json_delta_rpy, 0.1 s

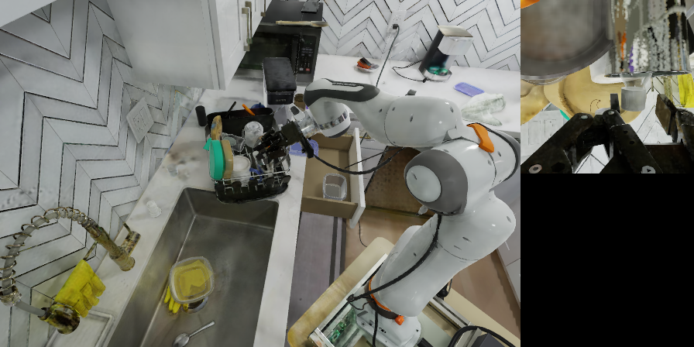R 576 46 197, 36 81 -46, -89 44 8, 40. Camera 51 477 872, 50 -42 -76, -64 -76 0

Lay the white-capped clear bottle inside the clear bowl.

{"arm": {"grip": 0.41}}
